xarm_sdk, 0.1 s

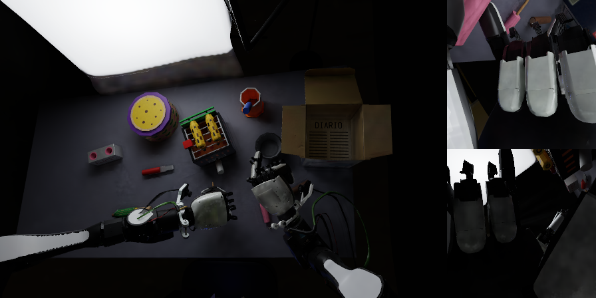R 430 -226 100, 53 43 -73, -53 -51 -68, 88, tips 35 131 69, 39 14 77, 22 73 5, 37 71 -9, 48 71 -25. L 329 -59 57, -32 -8 -94, 18 -98 2, 16, tips 45 -91 68, 44 -48 71, 22 -72 11, 34 -72 -3, 47 -70 -18. Camera 312 -245 867, 22 19 -96, 0 -98 -20
right.set_servo_cartesian([430.3, -225.7, 100.3, -137.0, -2.5, -48.6])
right.set_gripper_position(805)
right.move_thumb(35.0, 130.7, 69.1)
right.move_index(39.4, 14.2, 77.2)
right.move_middle(22.1, 73.5, 4.7)
right.move_ring(36.7, 71.3, -9.1)
right.move_little(48.2, 70.6, -25.4)
left.set_servo_cartesian([328.9, -58.7, 56.7, 178.7, 19.3, 9.9])
left.set_gripper_position(150)
left.move_thumb(44.8, -91.4, 68.0)
left.move_index(44.1, -48.2, 71.0)
left.move_middle(22.0, -72.3, 10.9)
left.move_ring(34.4, -71.7, -3.3)
left.move_little(47.1, -70.2, -18.1)

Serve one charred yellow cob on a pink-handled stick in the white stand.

right.set_servo_cartesian([430.3, -225.7, 100.4, -137.0, -2.5, -48.6])
right.set_gripper_position(850)
right.move_thumb(35.2, 129.9, 69.2)
right.move_index(39.5, 14.8, 77.2)
left.set_servo_cartesian([363.8, -58.9, 81.9, 178.6, 19.4, 15.7])
left.set_gripper_position(0)
